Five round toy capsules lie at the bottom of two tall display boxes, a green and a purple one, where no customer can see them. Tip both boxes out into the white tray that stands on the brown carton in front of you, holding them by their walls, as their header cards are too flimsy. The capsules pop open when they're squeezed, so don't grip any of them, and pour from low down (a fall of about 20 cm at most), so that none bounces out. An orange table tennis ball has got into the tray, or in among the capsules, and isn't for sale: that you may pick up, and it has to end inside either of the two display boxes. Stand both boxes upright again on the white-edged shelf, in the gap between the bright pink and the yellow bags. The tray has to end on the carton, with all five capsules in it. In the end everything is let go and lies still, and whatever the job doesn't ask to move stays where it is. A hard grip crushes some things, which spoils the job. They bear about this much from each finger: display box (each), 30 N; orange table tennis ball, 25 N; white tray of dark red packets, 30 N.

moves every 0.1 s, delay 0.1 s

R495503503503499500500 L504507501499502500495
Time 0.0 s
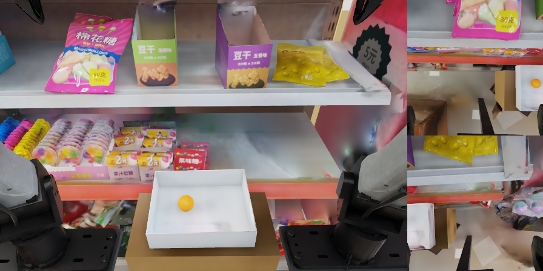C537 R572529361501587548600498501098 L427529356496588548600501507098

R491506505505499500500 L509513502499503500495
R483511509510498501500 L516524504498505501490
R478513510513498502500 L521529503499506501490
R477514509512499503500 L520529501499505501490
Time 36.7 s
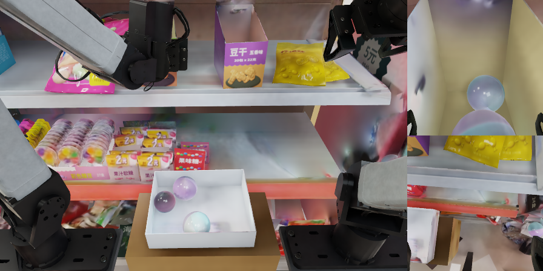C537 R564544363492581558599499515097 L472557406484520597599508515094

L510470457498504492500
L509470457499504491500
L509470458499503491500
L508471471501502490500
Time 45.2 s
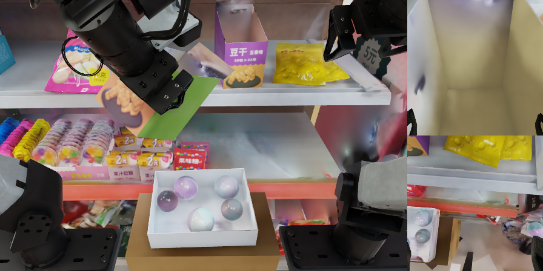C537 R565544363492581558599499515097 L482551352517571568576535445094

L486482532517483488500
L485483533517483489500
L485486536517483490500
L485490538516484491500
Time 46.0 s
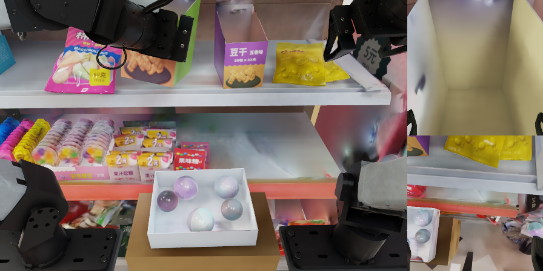C537 R565544363492581558599499515097 L481539375512535593597514482094

L489518536507490501500
L489518539508489499500
L489523538506490500500
L490523538506491499500
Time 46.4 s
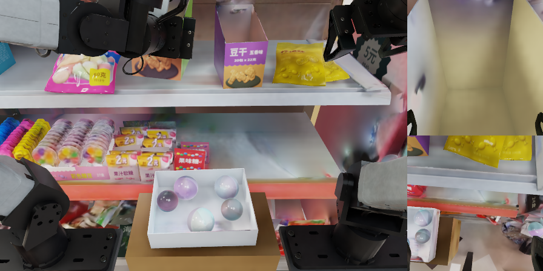C537 R565544363492581558599499515097 L480543388503525597599509494094

L490525539506491499500
L491522525503494502500
L490523523502495502500
L490519524504495500500
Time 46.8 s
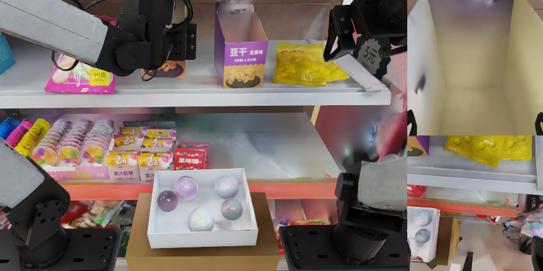C537 R565544363492581558599499515097 L479548400496517598600503504094

L490521525504495500500
L491523520501496502500
L492521514501497503500
L492518510501498502500
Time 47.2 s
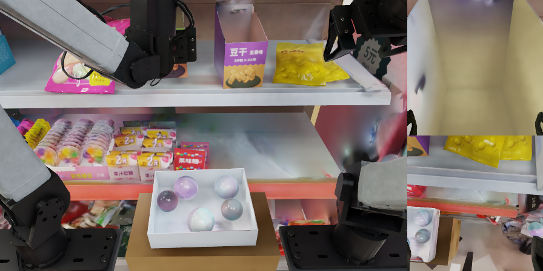C537 R565544363492581558599499515097 L478552408491512599600499509094

L492517507500498503500
L492517505499499503500
L492516505499499503500
L492514504499499503500
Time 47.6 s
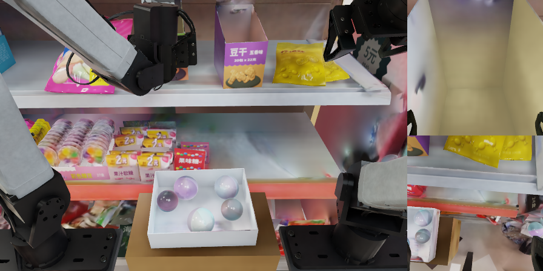C537 R565544363492581558599499515097 L477555411490510599599498510094

L493515502499499503500
L493515501499499503500
L493514500499499503500
L493512500499499504514
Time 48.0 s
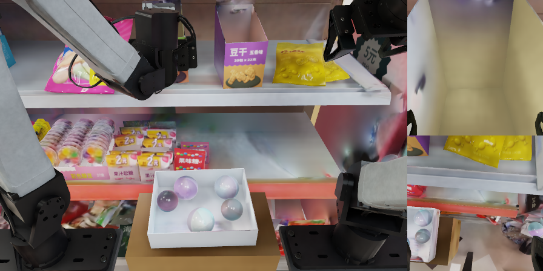C537 R565544363492581558599499515097 L477557412490510599599497511094

L492509500499499503505
L492509499499499504500
L492509499498499504500
L492510499498499504500
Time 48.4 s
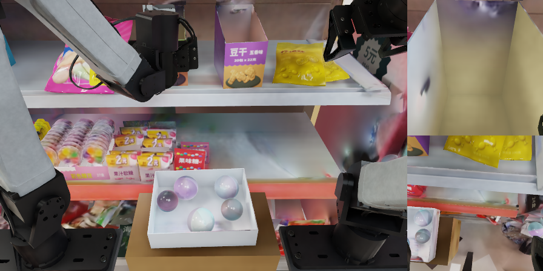C537 R565544363492581558599499515097 L477558412490509599599497511097

L494509499498499503500
L496506499
L498502500
hold
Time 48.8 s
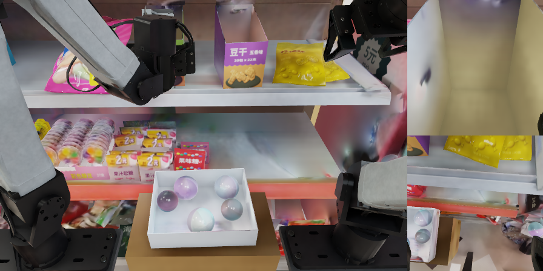C537 R565544363492581558599499515097 L476560412489510599599500511098

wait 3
L500498495
L500497491
L502493477
L504487465
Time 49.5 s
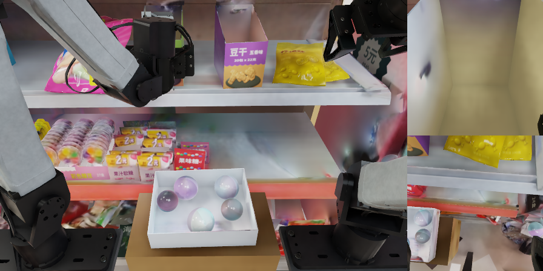C537 R565544363492581558599499515097 L475562410488512599599502511098

L505480457503500498500
L503479456503499497500
L500483464503497497500
L499476466503497497500
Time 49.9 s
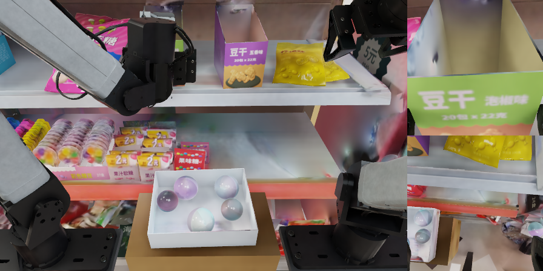C537 R565544363492581558599499515097 L477558398492512599600504508098

L498470464502496497500
L497466469503496495500
L496465478504496494500
L496474489503496494500
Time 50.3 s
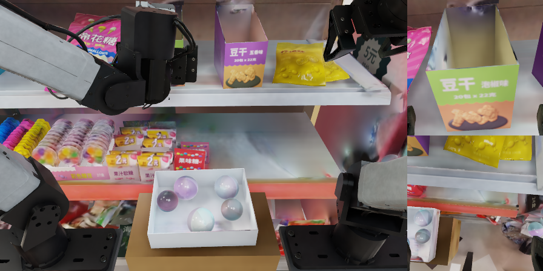C537 R565544363492581558599499515097 L478552387491512599599507508098

L499477495504497493500
L501478498505498493500
L503480498504498493500
L503480498504499493500
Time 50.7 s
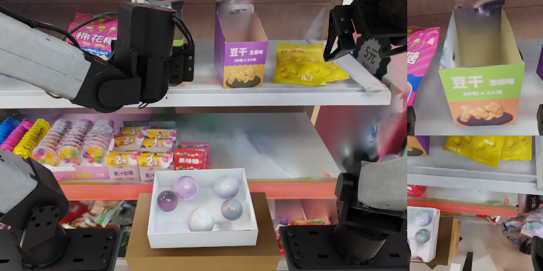C537 R565544363492581558599499515097 L477551386489513599599507510098

L503480498504499493500
L502484499503499495500
L501491499502499497500
L501497500
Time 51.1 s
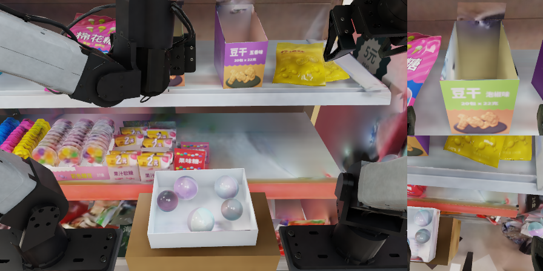C537 R565544363492581558599499515097 L477547385489510599599502511098

hold
hold
hold
hold
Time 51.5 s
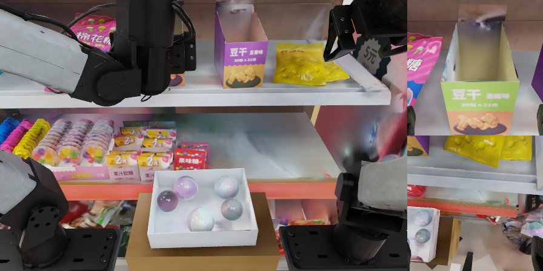C537 R565544363492581558599499515097 L477546385488509599599501512098

hold
hold
hold
hold
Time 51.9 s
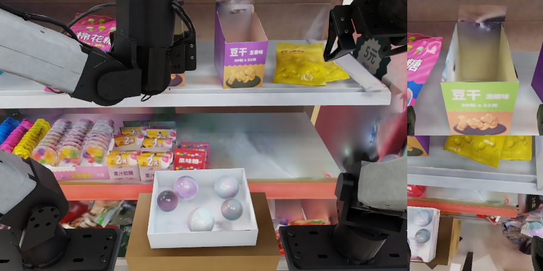C537 R565544363492581558599499515097 L477546385488509599599501512098

hold
hold
hold
hold
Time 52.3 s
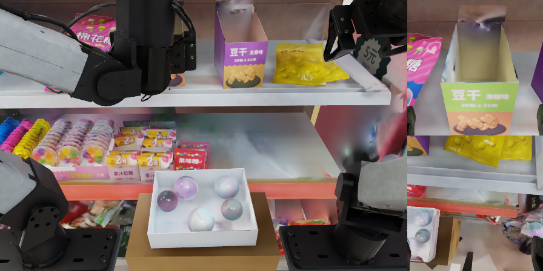C537 R565544363492581558599499515097 L477546385488509599599501512098

hold
hold
hold
hold
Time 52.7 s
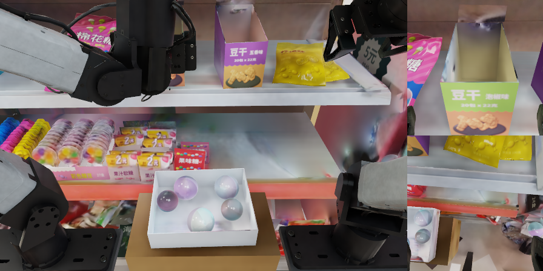C537 R565544363492581558599499515097 L477546385488509599599501512098

done
